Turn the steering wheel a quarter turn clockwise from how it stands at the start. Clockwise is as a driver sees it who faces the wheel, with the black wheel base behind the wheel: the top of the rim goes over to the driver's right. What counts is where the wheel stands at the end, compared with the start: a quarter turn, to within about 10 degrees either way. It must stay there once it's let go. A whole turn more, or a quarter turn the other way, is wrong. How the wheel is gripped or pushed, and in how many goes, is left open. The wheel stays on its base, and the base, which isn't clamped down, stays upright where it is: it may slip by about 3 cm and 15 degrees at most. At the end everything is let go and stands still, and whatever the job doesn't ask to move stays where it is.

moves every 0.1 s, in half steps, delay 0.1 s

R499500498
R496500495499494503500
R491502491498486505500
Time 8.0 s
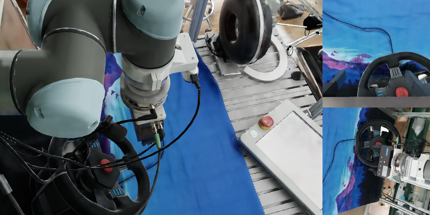C563 R500653316495600502476497597110

R483502484495476509500
R477500476495468513500
R469500468495458518500
R462498463495448522500
R456496457494440525500
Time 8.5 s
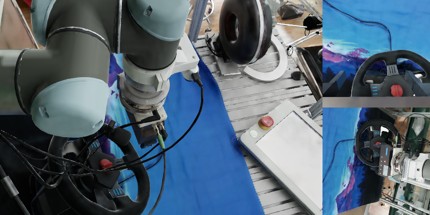C563 R497654314490599499463497593110

R452494452496432529500
R448490448499426534500
R444486445501422538500
R440482442504418540500
R440478441506414544500
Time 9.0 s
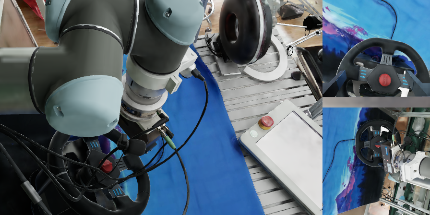C563 R490653307476597491434490575110

R437472440510412547500
R439468439513412549500
R439464439517412552500
R441460440521414552500
R443458443524418553500
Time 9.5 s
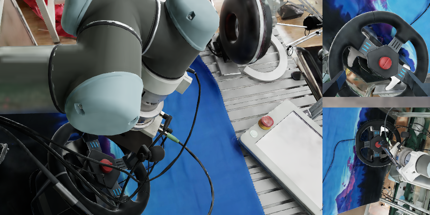C563 R480649298459589481413468538110

R446456444526420554500
R450456449526426554500
R456456451527430551500
R460456455526436548500
R464458460526444543500
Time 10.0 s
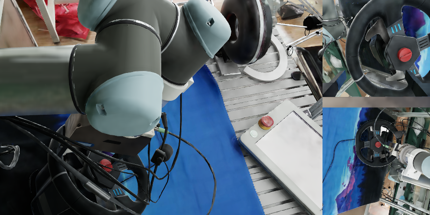C563 R472642290445579473418442496110

R469462464524452540500
R476466469521460534500
R481474476518468527500
R487480482512476521500
R492488488509484513500
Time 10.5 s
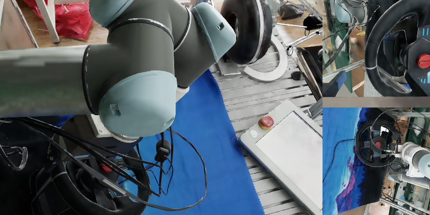C563 R468637285438571467435430470110

R496492493504492507500
R498496496502496504500
hold
hold
hold
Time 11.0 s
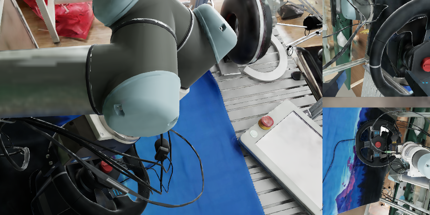C563 R467636284437569466440428465110

R493508495500500500490
R485516492500500500490
R477524489500500500493
R471528485
R468532485
R468532485
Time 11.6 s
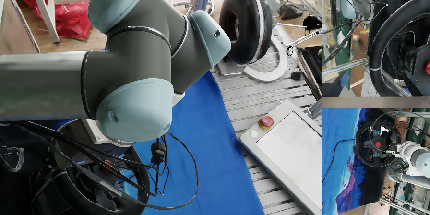C563 R465638283436569466440428465100

R467534483500500500490
R467534483500500500490
R470532484500500500493
R475526486499502498489
R479522490499502498489
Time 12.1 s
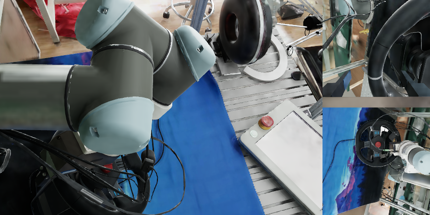C563 R461643280436569466441428465089

R486514494499502498460
R491508495500500500460
R495504498500500500460
R497502499500500500470
R497502499500500500482
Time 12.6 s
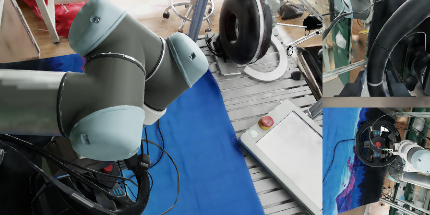C563 R459645279436569466440428465034

R498500501501500497491
R500502500501502497492
R500502500501502497492
R500502500500502500492
R495502512494508496490
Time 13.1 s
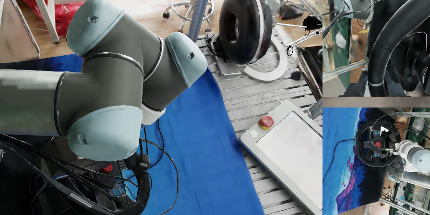C563 R459645279437569466440428465028

R489502523485516492490
R485502532479522488490
R482504540475528486490
R482506545472530485490
R483508546472532485490
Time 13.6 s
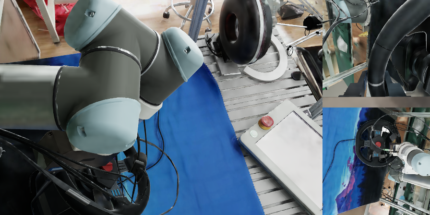C563 R457645282436569466435428476028

R484510548472532485490
R485512547472532485490
R485512547471532483490
R490514547471532483490
R493516548471532483490
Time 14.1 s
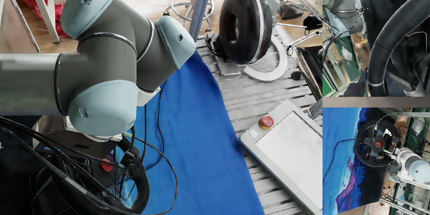C563 R454646289436569466427431497028

R494518547471532483490
R496520546471532483490
R496522546471532483490
R498522546470532484490
R501524547470532484490
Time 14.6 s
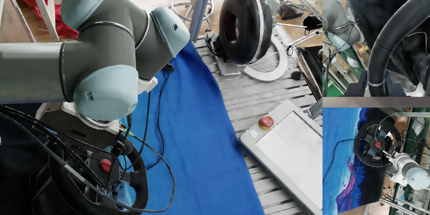C563 R453648296437570466423439519028

R502526546470532484490
R504526545472532485490
R507528541472532485490
R509530540472532485490
R510530539472532485490
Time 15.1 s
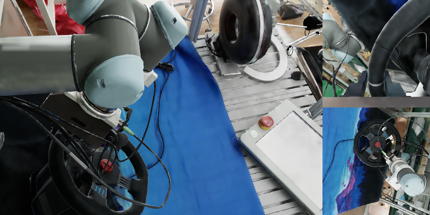C563 R453652303436569466424450541028

R512532539470532484490
R514532538470532484490
R516534537470530484490
R517532534471530483490
R518532531472528485490
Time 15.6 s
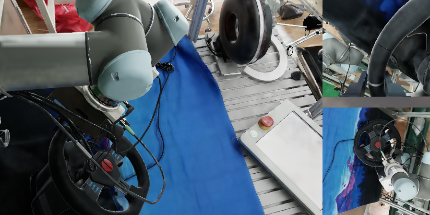C563 R454656308436569466429463560028

R519530529475526486490
R519528524478524486490
R517526521479522488490
R518524518481520489490
R517522516482518491490
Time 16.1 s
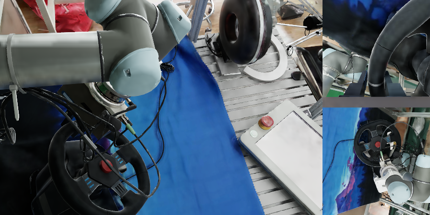C563 R456660313437569466435476573028

R515520513485516492490
R515518513487516491490
R514516511488514493490
R512514510490512494490
R511512508490510494490
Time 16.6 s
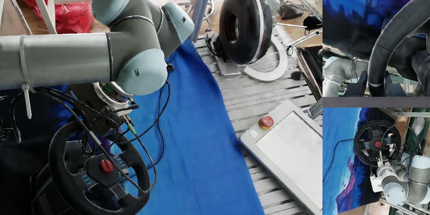C563 R458663315437569466441485579028

R510512506491510495490
R510512506491510495490
R509510505491508495490
R509510505493508495490
R509508505493506495490
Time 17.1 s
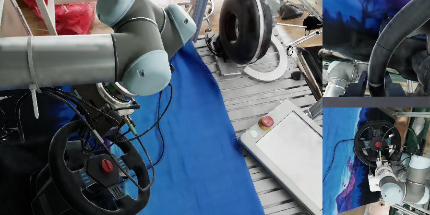C563 R460664316436569466445490583028

R508508503494506496490
R506508504494506496490
R506506504494506496490
R506506504494506496490
R506506504494506496490
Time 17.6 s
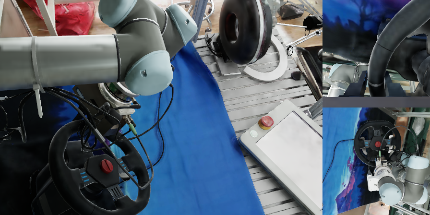C563 R460666316437569466447494585028

R506506504494506496490
R506506504496506495490
R506506504496506497490
R506506504496506497490
R506506504496504497490
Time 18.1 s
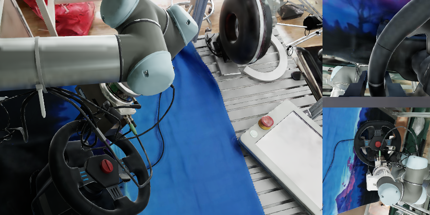C563 R461666317437570466450497586028

R505504502
R504504503
R503502501
hold
hold
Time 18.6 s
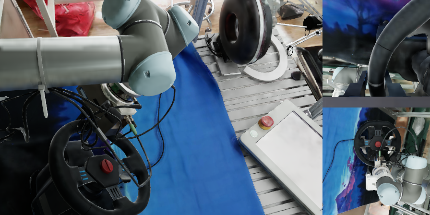C563 R461667317437570466451498587028

R503502501500500500527
R502500499500500500527
R500500500500500500521
hold
hold
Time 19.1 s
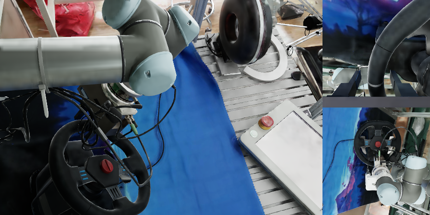C563 R462667317437570466451498587054

hold
hold
R506490504500500500540
R513482509500500500540
R521474512500500500540
R526470516500500500524
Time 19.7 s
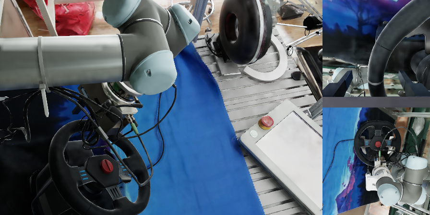C563 R463666318437570466451498587091

R529468517500500500512
R525472514
R524470513
R521468512
R521464512
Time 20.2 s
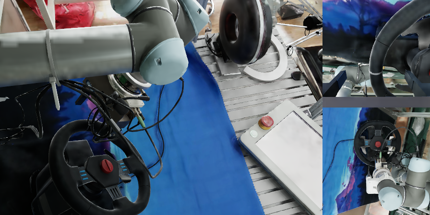C563 R466662320437570466451499587108

R521460512
R522458514
R520460513
R516470510
R510480506
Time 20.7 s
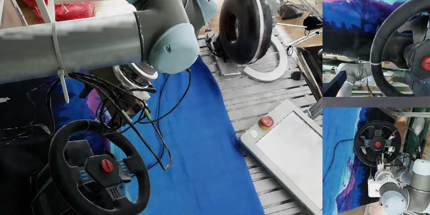C563 R470656321437570466451499587108

R506490504
R504494503
hold
hold
hold
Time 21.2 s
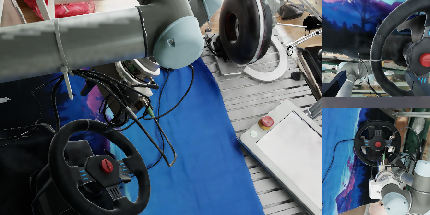C563 R471654322437570466451499587108

hold
hold
hold
hold
hold
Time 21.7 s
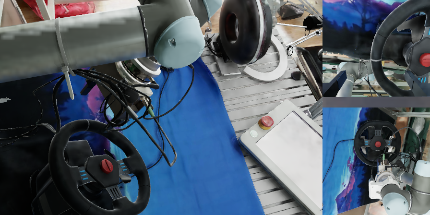C563 R471654322437570466451498587108

hold
hold
hold
hold
hold
